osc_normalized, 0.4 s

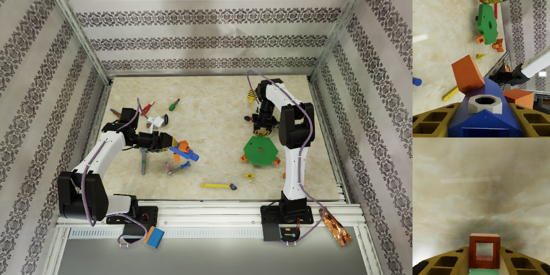R 351 -240 57, -33 5 -94, -11 -99 -2, 23. L 222 137 198, 3 -90 -43, -21 -42 88, 38. Camera -173 -11 966, 49 2 -87, 0 -100 -2

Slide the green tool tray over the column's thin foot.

[0.011, -0.003, 0.025, 0.009, -0.022, 0.037, 1.00, 0.037, -0.006, 0.003, 0.005, -0.006, -0.001, 1.00]
